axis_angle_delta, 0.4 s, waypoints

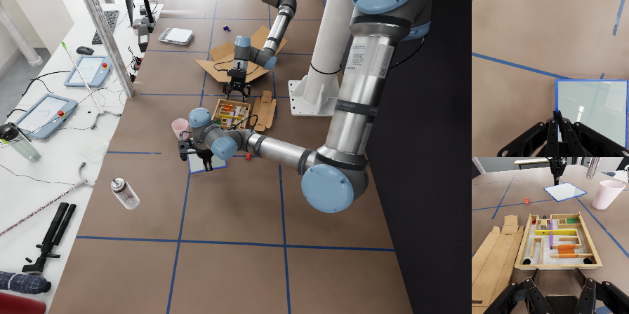R 414 62 13, 11 58 -81, 98 -18 0, 79. L 516 492 45, 0 1 -100, 25 -97 0, 7. Camera 372 1111 1020, 2 -57 -82, -100 -3 -1

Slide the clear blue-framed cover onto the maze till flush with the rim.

right position: 0.0 0.0 0.0; rotation: -0.24 0.25 -0.94 0.1; gripper: 8.0
left position: -3.3 -8.0 0.4; rotation: -0.02 0.00 -1.00 25.9; gripper: 0.0
